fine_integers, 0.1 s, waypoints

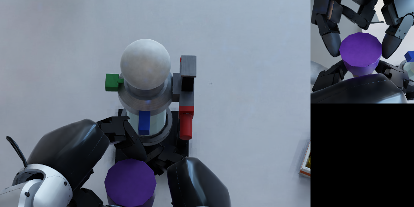R 253 27 135, 11 79 -60, 99 -15 -1, 47, tips -16 48 128, -17 104 126, -50 35 57. L 252 28 186, -13 -68 -72, 98 -18 -1, 56, tips 10 48 127, 12 114 135, 44 38 56. Camera 4 -1 863, 46 1 -89, 2 -100 0
25291,2710,13505,-18060,-15535,-8914,4698,-1571,4755,12809,-1731,10366,12554,-5030,3550,5673,25213,2843,18559,19466,16322,-7964,5647,1004,4767,12708,1169,11413,13480,4386,3782,5606

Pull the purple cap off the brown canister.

25357,2538,13154,-18228,-15538,-8892,0,-1578,4705,12811,-1747,10428,12560,-5030,3550,5673,25208,2695,19714,19416,16201,-8054,1339,1006,4760,12708,1170,11416,13480,4386,3782,5606
